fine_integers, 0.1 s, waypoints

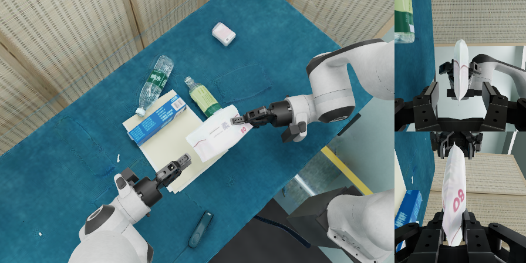R 435 -133 174, 47 88 0, 0 0 100, 15. L 440 54 173, 1 -100 1, 0 1 100, 50. Camera 277 148 1040, 23 -19 -95, -64 -77 0
43498,-13329,17366,4864,19465,19407,1491,44002,5431,17346,15656,100,133,5022

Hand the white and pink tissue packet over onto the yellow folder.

43476,-13301,17356,4860,19464,19407,3,44035,800,17205,15725,162,171,5010
